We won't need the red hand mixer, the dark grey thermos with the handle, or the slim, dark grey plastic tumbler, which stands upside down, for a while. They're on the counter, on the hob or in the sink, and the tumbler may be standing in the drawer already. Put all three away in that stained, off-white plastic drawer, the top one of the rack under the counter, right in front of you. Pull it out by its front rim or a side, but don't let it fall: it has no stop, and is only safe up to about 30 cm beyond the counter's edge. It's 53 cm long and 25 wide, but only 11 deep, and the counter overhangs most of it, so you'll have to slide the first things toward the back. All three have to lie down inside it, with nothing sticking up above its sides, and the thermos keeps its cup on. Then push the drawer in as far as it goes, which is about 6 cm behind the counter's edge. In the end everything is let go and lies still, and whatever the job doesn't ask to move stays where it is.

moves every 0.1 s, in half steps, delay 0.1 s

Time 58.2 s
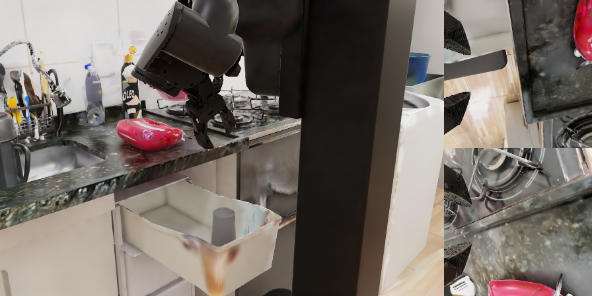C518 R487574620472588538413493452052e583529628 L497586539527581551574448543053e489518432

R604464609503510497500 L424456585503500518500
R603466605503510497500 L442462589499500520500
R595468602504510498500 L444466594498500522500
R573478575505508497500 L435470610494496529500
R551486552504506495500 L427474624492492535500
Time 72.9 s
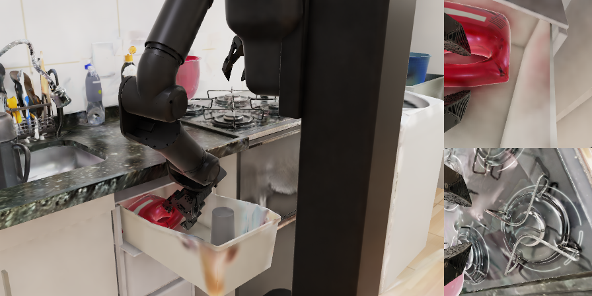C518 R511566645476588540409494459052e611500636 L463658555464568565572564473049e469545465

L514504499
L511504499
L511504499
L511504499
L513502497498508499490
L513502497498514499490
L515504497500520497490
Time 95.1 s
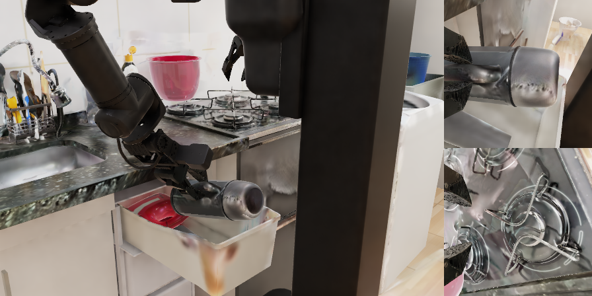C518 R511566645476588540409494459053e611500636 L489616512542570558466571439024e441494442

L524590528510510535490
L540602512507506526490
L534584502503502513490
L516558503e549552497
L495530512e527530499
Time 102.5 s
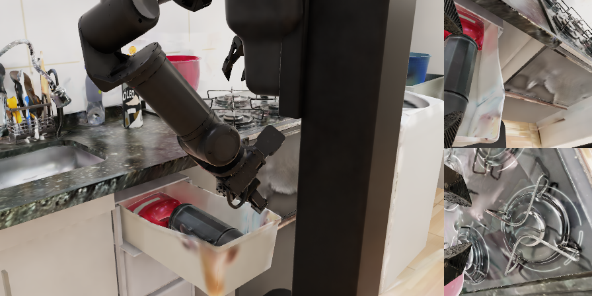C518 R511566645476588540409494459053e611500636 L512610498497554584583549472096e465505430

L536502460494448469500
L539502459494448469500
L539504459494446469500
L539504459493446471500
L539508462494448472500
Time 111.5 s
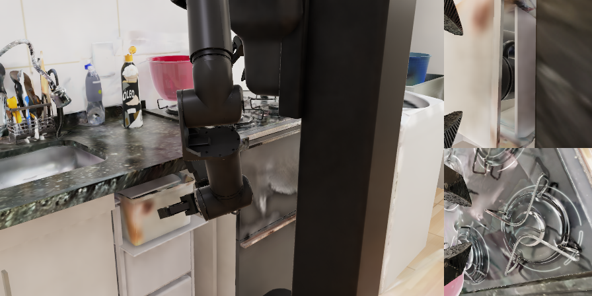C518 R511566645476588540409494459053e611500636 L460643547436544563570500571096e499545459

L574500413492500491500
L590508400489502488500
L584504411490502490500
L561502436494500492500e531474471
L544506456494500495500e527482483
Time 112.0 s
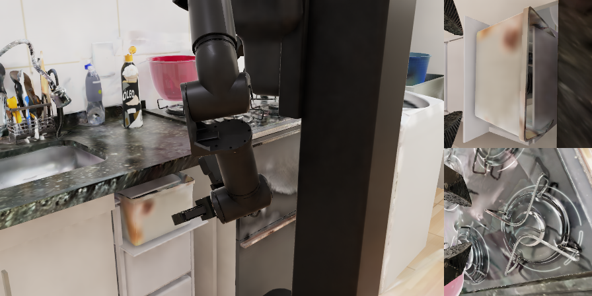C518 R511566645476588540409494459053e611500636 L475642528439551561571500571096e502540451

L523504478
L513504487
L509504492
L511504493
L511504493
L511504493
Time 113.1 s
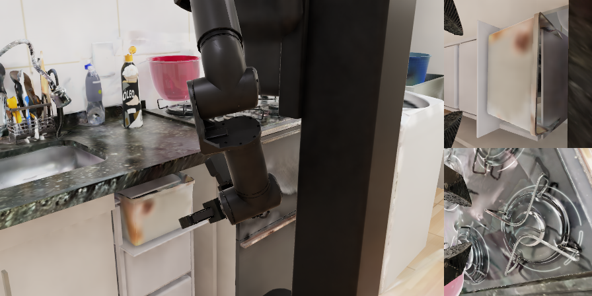C518 R511566645476588540409494459053e611500636 L477642526439553560570500571096e505538449

hold
hold
hold
hold
hold
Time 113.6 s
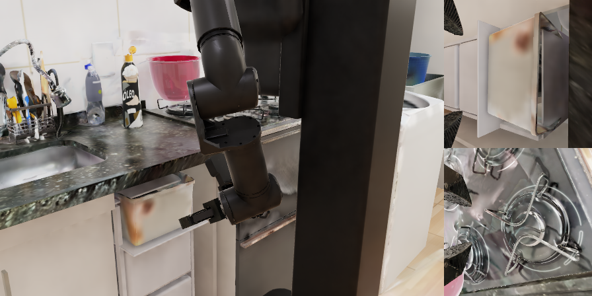C518 R511566645476588540409494459053e611500636 L478642526439553560570500571096e505538449

hold
hold
hold
hold
hold
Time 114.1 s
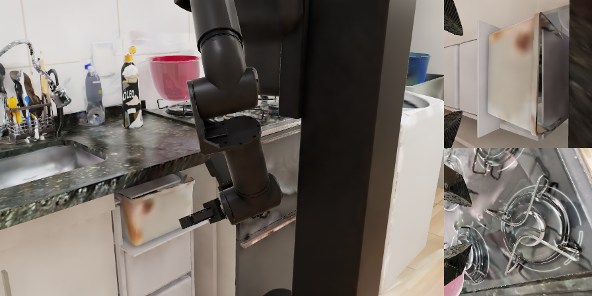C518 R511566645476588540409494459053e611500636 L478642526439553560570500571096e505538449

hold
hold
hold
hold
hold
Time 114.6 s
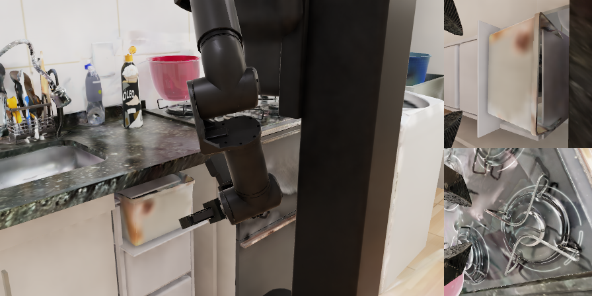C518 R511566645476588540409494459053e611500636 L478642526439553560570500571096e505538449

done
